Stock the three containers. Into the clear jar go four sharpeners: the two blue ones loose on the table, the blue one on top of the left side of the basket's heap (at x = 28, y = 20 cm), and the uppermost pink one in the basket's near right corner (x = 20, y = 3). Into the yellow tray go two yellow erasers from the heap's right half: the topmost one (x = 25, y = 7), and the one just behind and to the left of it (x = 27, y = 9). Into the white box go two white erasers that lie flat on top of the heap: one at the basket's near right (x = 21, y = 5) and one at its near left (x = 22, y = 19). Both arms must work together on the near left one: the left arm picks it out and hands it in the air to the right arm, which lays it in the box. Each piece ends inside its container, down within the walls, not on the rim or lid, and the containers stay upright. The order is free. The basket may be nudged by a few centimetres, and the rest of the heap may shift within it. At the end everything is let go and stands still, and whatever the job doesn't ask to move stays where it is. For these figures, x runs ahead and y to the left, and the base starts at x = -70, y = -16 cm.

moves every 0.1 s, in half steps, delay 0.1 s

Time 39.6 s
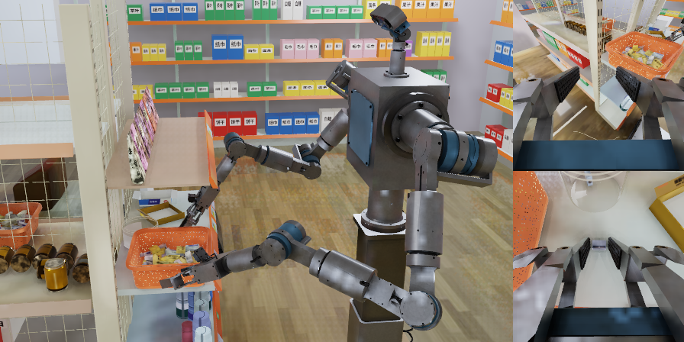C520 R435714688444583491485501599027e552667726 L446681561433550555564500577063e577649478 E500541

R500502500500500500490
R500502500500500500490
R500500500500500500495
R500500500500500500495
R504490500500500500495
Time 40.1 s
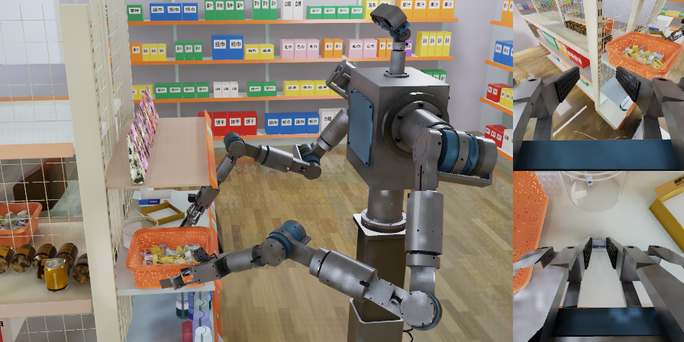C520 R435714688444582491485501599024e551667726 L446681561433550555564500577063e577649478 E500541

R506480501500500500505
R508470503
R508462503
R508454501500500502500
R508450501
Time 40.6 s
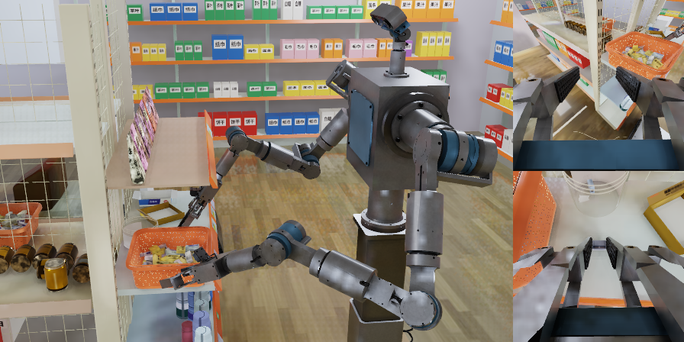C520 R437706687444582491485500599024e550666726 L446681561433550555564500577063e577649478 E500541

R506462501498500502500
R502474500
R502488502
hold
hold
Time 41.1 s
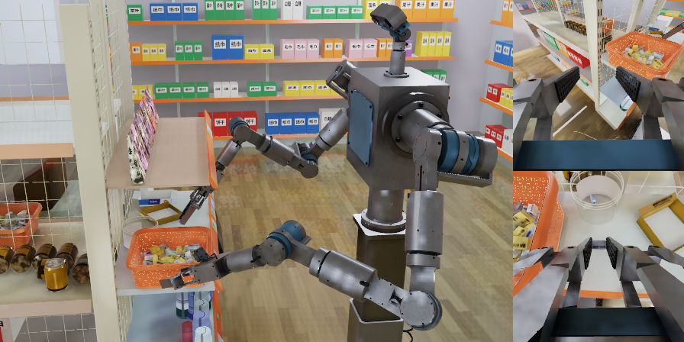C520 R438700687443582490485501599024e550666727 L446681561433550555564500577063e577649478 E500541

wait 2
R486498499499494508500
R472494499497490516500
R450486501492480525500
R427478503489472535500
R415476506487468537500
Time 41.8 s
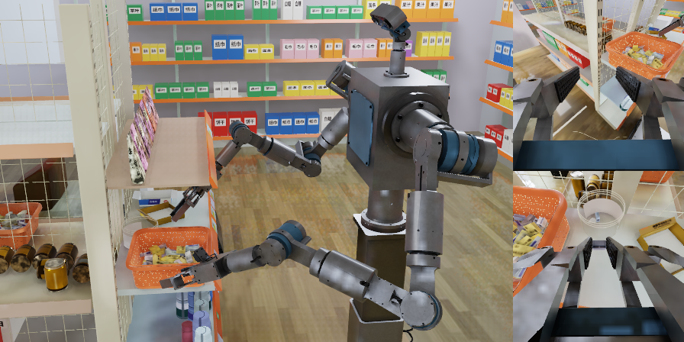C520 R426695687431568477469501595024e552666733 L446681561433550555564500577063e577649478 E500541

R411476504487466537500
R418490500487476527500
R428504491492486517500
R436526478495492506500
R443544469
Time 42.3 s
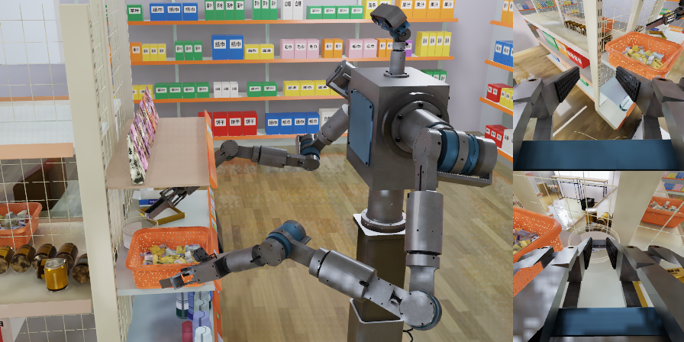C520 R407697687425551458450500587024e550663740 L446681562433550556564500577063e576649478 E500541

R456540472502500496500
R466528477505500492500
R473522484505500492500
R477518486503500492500
R489510491
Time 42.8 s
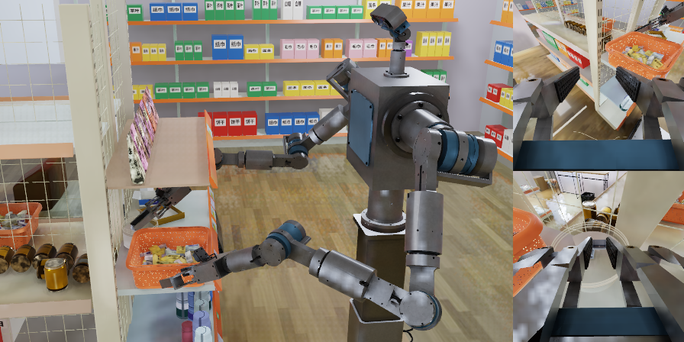C520 R397705681428556459451500587024e540659733 L446681562433550555564500577063e576649478 E500541

R496500496
R500500498500500500514
R500500500500500500510
R500500500500500500507
hold
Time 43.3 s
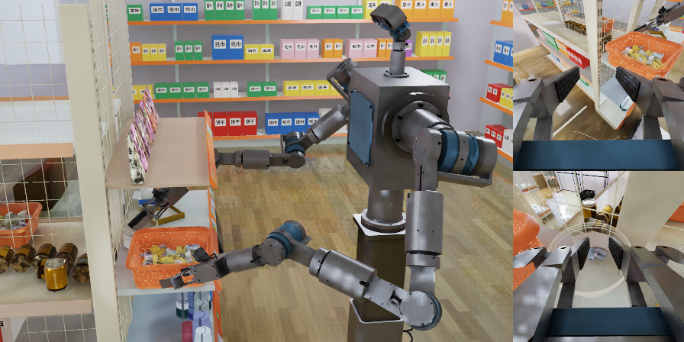C520 R396704681428556459451500587034e538658732 L446681562433550555564500577063e576649478 E500541

hold
hold
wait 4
R510490505497500506500
R521480512495500510500
R538464524495500508500
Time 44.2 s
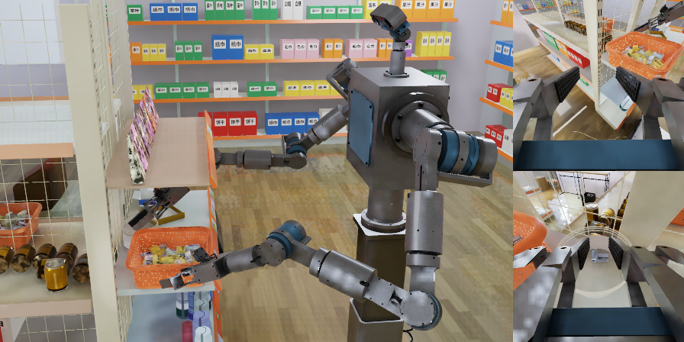C520 R399702680427554457450500586034e542660734 L446681561433550555564500577063e577649478 E500541

R551450533497500508500
R554454523
R553462513
R550472483500494500500
R548480454500488498500
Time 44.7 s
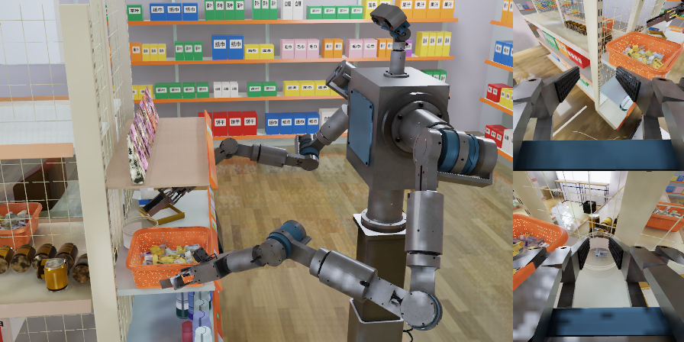C520 R412689684425549456449499586034e552664741 L446681561433550555564500577063e577649478 E500541

R553486425500484498500
R557486405502482500500
R562492395502482500500
R562496397500482500500
R562500397500482498500
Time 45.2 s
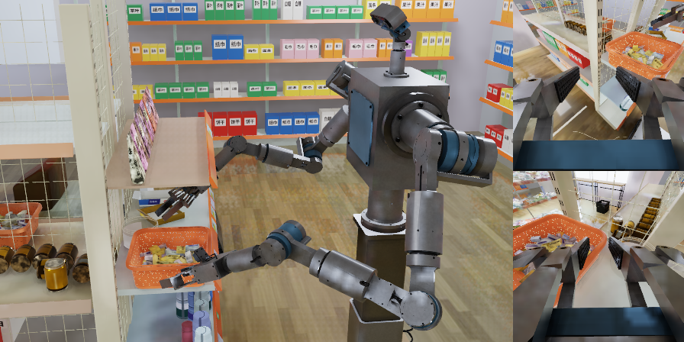C520 R427686660433550445436499577034e555666737 L446681561433550555564500577063e577649478 E500541

R562498397500482498500
R560496397502482498500
R560496399502482498500
R551496410502484498500
R539498423502486498500
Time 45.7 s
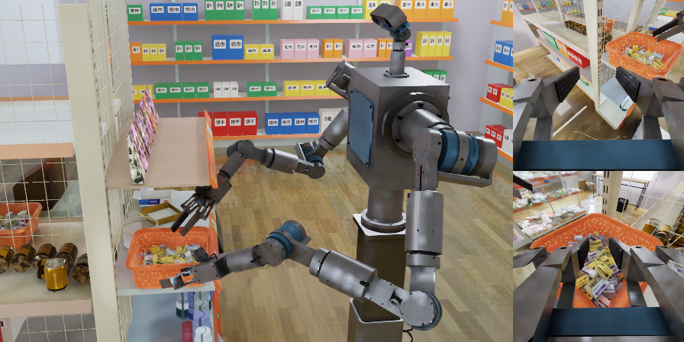C520 R443686634444553436425500566034e555668729 L446681561433550555564500577063e577649478 E500541

R520506438502490500500
R505516448500494502500
R488530453500498500500
R474536453502500496500
R477528462
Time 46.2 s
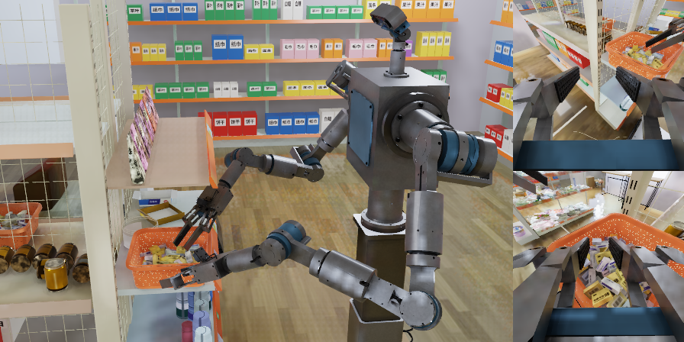C520 R443693620449555434421500562034e552667721 L446681562433550555564500577063e576649478 E500541

R482518474
R491510487
R498502496
hold
hold
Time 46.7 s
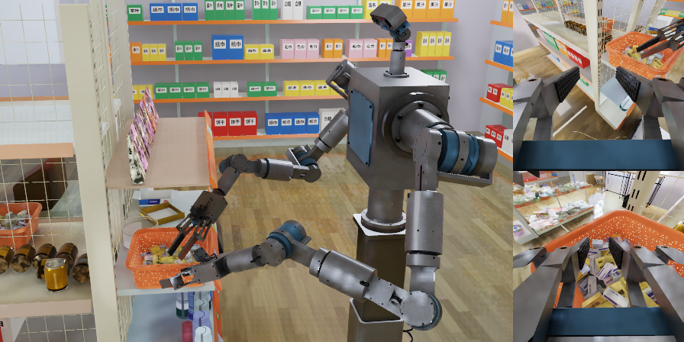C520 R441695616449556435421500562034e549666716 L446681561433550555564500577063e577649478 E500541

hold
R493506491
R486512481
R486516477
R486518477502498498500
R488518481504498496500
R491518487
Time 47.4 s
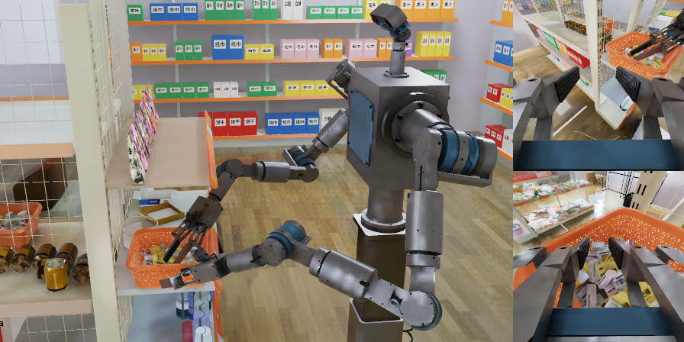C520 R437699611450557435421500561034e546664713 L446681561433550555564500577063e576649478 E500541

R495518491506500497500
R497518494509500495500
R496508496
hold
R500500498500500500495
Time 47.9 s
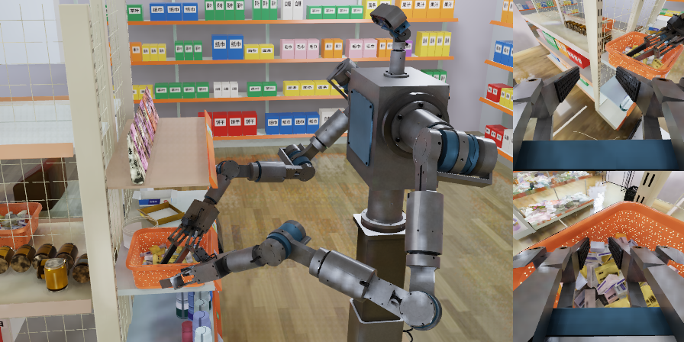C520 R436702610451560437421499561034e543662710 L446681562433550555564500577063e576649478 E500541

R502500498500500500495
R500502500500500500490
R500502500500500500490
R500500500500500500490
R500502500500500500490
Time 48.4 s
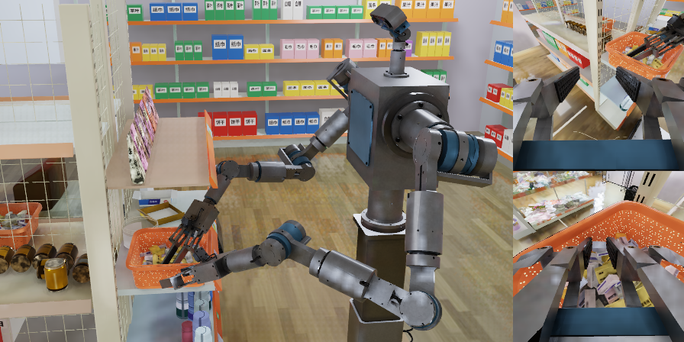C520 R436702610451561437421499561025e543662710 L446681562433550555564500577063e576649478 E500541

R500502500500500500495
R500500500500500500495
R504488504496500502495
R507478509493500505505
R511472515493500505500
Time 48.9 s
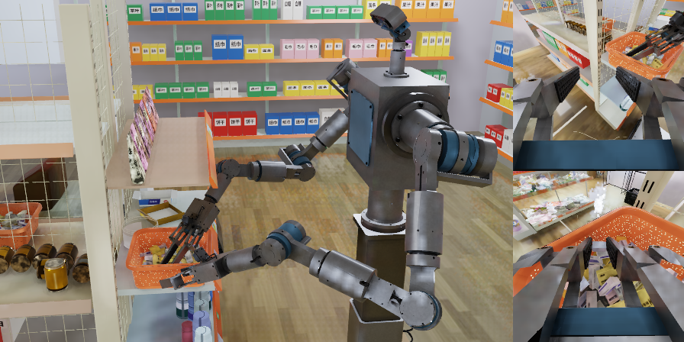C520 R437699610450558436420499561025e545663712 L446681561433550555564500577063e576649478 E500541

R516472524493500505500
R527464535494500503500
R534462545496500502500
R532464545
R528468541504502498500
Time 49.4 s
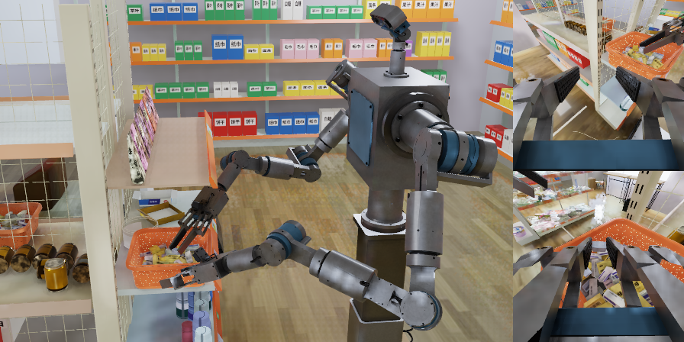C520 R443688618448553433420499561025e550666719 L446681561433550555564500577063e577649478 E500541

R521478530507502495500
R512486519507500495500
R503492508
hold
hold
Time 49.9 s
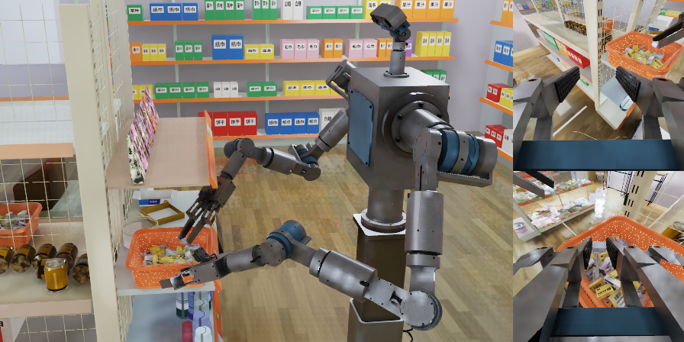C520 R448686623451558435421500561025e550667722 L446681561433550555564500577063e577649478 E500541

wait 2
R493502515498502502500
R483502531496506504500
R466502561493510505500
R456504582493514505500
R446506599496518504500
